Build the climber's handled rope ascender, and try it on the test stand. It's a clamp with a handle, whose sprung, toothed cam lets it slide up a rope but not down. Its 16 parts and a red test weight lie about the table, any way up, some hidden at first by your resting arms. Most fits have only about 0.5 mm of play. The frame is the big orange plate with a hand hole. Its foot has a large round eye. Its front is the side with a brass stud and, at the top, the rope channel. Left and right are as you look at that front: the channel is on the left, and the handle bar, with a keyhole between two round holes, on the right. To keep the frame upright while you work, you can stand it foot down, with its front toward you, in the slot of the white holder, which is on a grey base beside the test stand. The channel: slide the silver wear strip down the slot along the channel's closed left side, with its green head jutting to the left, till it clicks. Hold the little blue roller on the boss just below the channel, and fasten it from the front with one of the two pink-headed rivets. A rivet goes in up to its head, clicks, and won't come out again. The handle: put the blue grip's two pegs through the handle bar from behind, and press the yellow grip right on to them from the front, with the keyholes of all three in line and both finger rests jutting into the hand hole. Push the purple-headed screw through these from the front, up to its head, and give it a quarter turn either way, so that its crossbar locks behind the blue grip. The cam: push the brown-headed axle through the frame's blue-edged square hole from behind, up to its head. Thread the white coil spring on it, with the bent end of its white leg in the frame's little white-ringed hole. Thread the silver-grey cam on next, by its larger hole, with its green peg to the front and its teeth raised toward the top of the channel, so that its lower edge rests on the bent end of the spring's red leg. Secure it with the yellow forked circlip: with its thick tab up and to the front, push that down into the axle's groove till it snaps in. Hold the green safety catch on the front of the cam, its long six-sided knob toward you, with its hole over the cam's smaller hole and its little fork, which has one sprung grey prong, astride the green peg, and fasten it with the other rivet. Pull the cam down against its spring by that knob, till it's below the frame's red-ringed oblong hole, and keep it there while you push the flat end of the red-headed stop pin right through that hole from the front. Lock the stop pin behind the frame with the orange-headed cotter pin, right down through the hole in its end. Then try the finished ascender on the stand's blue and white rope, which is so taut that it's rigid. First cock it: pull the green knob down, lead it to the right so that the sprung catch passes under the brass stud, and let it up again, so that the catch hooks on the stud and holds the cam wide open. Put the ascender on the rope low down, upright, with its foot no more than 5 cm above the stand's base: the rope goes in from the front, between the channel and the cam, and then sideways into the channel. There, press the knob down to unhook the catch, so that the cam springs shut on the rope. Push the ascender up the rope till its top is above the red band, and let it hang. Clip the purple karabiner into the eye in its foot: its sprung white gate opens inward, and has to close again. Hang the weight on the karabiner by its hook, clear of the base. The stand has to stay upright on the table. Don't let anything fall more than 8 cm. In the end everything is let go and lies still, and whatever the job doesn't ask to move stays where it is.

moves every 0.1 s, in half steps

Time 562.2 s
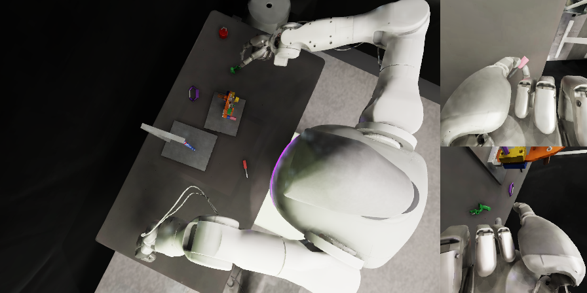C584 R529742366441565452497439421044e634665358 L434758179518586452408497461010e500651213

R483520459527456495500e471506506
R485522460529454494500e469504506
R487526460531450492500e465504505
R491526464532450490500e465504505
R494528467534450488500e465504505
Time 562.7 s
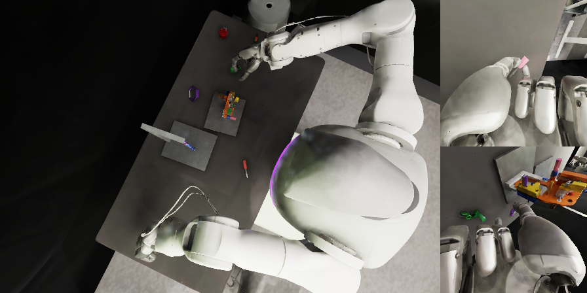C584 R526749357469583453532463413044e626666359 L434758179518586452408497461010e500651213

R496530471536448489500e463504503
R497530477536448487500e463502503
R500528484536450485500e464502501
R501528490538452485500e464500501
R500526498540452485500e464500499
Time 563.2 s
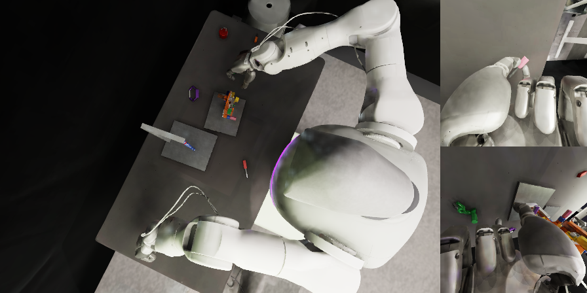C584 R525756353499598479568485428044e616666360 L434758179518586452408497461010e500651213

R499520504540454485500e464500499
R497516510540458487500e466498498
R494512515540460487500e466498498
R491506521538462487500e466498496
R489502523538466487500e468498496
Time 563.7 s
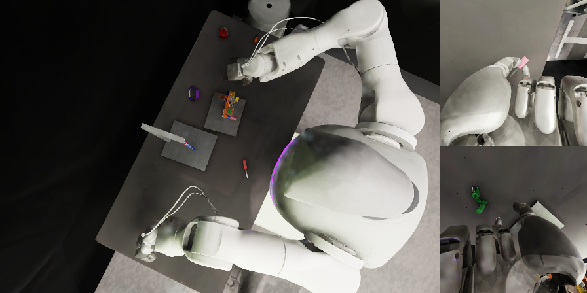C584 R523759358512597520590497457044e607666359 L434758179518586452408497461010e500651213

R487498522538470489500e470498496
R485494522536472491500e474496495
R483490522533474492500e476496495
R483488520531478494500e478496495
R484488518527482495500e482498496
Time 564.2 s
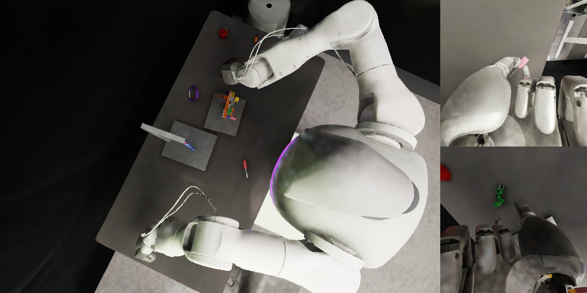C584 R518756364510585552598501480044e600665358 L434758179518586452408497461010e500651213

R484488514523486497500e486498496
R489490511516490498500e488498496
R491492509512492498500e492498499
R495494505508496499500e496498499
Re498498500
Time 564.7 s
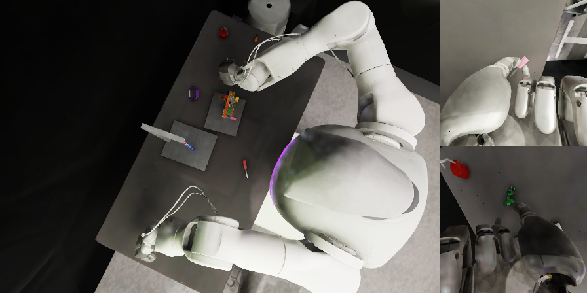C584 R516754366507577563599501487044e598665358 L434758179518586452408497461010e500651213

hold
hold
hold
hold
R501510504500498500482
R505518509500496500482
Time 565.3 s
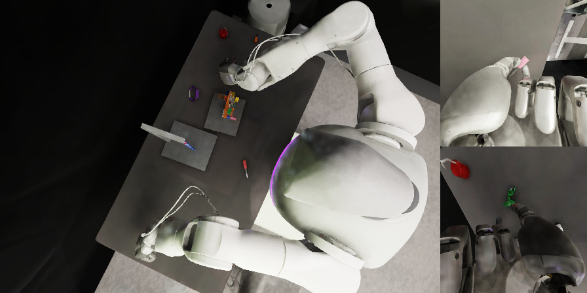C584 R516755367506577563599501488031e597665358 L434758179518586452408497461010e500651213

R505520509500496498495
R505518511500496498500
R501512504
R501512504
R503514506500498500500e490492497
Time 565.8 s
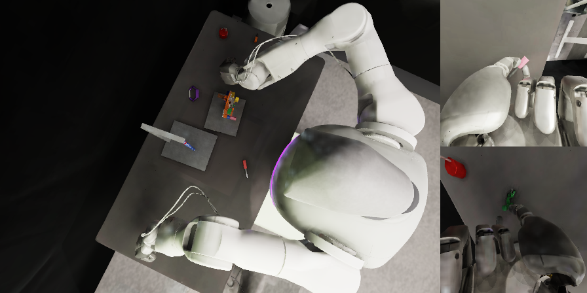C584 R516759368506577563600500490027e597666357 L434758179518586452408497461010e500651213

R503512506e490490499
R499508506
R501510504500498500500
R502508502
R500508502
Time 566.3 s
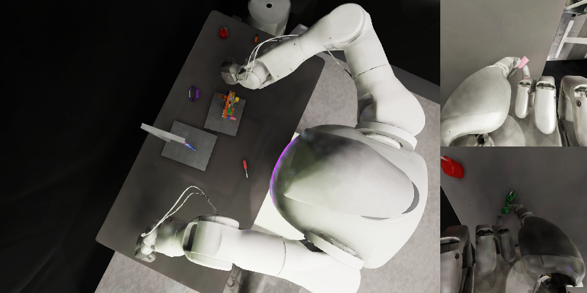C584 R517762370505577564600500492027e595665357 L434758179518586452408497461010e500651213

R500508502
R502508502
R501508504e490494497
R499506504e488492496
R497504504
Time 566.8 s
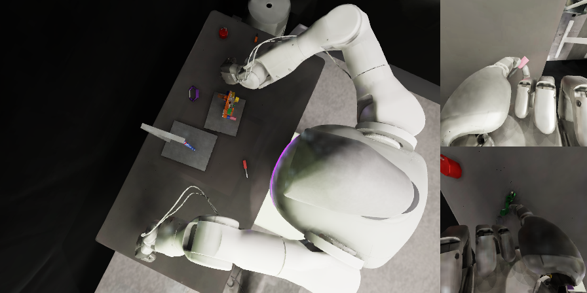C584 R517763370505577564600500492027e594665356 L434758179518586452408497461010e500651213

R500504502
R500504500
R500506502
R502508502
R502508502
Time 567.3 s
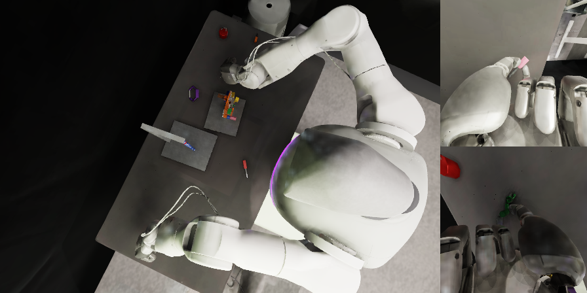C584 R517765371505577564600500492027e593666356 L434758179518586452408497461010e500651213

R499506504
R499506504
R500506502
hold
hold
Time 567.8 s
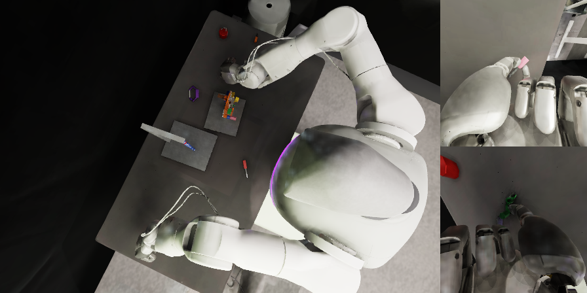C584 R517766372505577564600500492027e593666356 L434758179518586452408497461010e500651213

hold
hold
R500500500500498500473
R500500500500500500473
R502500500500500500492
R502500500500500500492
